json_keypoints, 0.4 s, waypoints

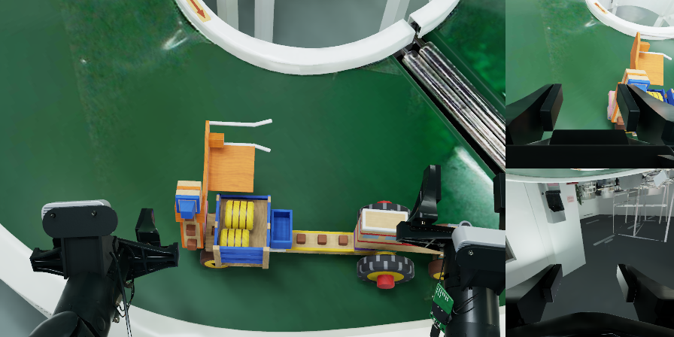R 391 -161 298, 99 10 4, -11 99 10, 70. L 274 239 252, 81 13 -57, 21 -98 8, 53. Camera 10 22 1019, 42 9 -90, 20 -98 0
{"right": {"points": [271.3, -172.9, 293.2, 395.4, -205.2, 293.8, 385.8, -115.9, 303.2]}, "left": {"points": [176.4, 224.2, 320.8, 281.4, 203.6, 255.2, 266.3, 275.3, 249.7]}}

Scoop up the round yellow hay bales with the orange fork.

{"right": {"points": [273.3, -171.9, 290.9, 397.4, -204.4, 290.9, 387.7, -114.5, 299.9]}, "left": {"points": [179.0, 218.6, 317.5, 283.4, 194.3, 252.2, 270.1, 266.9, 246.0]}}
